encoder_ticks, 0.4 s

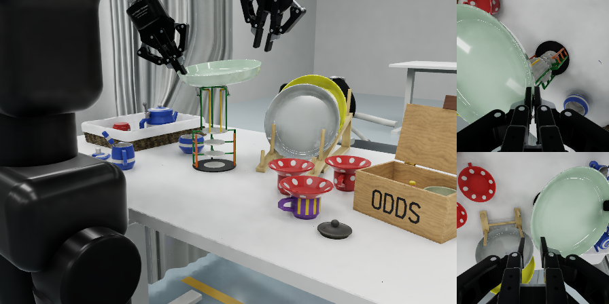R joints 116 -15 -48 66 -14 50 0, 420 -101 286, 6 30 -95, -22 93 28, 22. L joints -112 29 38 -110 -19 11 12, 354 73 227, 31 -37 -87, -42 77 -48, 6. Camera -315 -654 304, 73 64 -26, 66 -75 0
3369,1873,1498,2794,1889,2615,2050,22,776,2374,2476,792,1837,2168,2180,6

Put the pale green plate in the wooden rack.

3369,1876,1500,2796,1890,2612,2051,24,776,2374,2472,795,1840,2170,2175,0
